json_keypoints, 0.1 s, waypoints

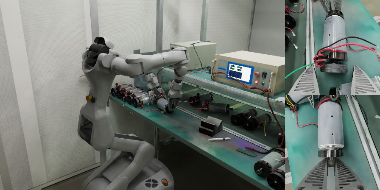R 398 -44 56, 0 21 -98, 94 -33 -7, 21. L 465 163 44, 4 -48 -87, -94 28 -20, 119. Base. Camera -919 -1244 815, 61 71 -34, 76 -65 0
{"right": {"points": [397.7, -69.1, 172.9, 379.0, -37.4, 56.9, 417.1, -50.8, 54.2]}, "left": {"points": [460.7, 221.3, 148.8, 400.0, 183.1, 30.1, 530.4, 143.6, 57.5]}, "base": [0.0, 0.0, 0.000]}

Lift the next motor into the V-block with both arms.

{"right": {"points": [399.7, -67.8, 175.5, 387.5, -36.7, 59.4, 413.5, -45.9, 57.5]}, "left": {"points": [462.4, 209.1, 132.9, 408.8, 168.2, 15.9, 524.9, 133.1, 40.5]}, "base": [0.0, 0.0, -0.001]}
